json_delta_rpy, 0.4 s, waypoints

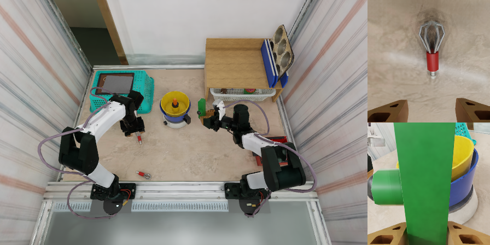R 311 -112 151, 45 86 -24, 81 -51 -29, 25. L 256 212 90, -2 1 -100, 29 -96 -1, 35. Camera -168 -28 960, 48 1 -88, 0 -100 -1

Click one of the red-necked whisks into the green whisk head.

{"right": {"position": {"x": -50.4, "y": 41.0, "z": 30.9}, "rotation": {"roll": -3.5, "pitch": -22.5, "yaw": 15.5}, "grip": 0.00}, "left": {"grip": 0.39}}
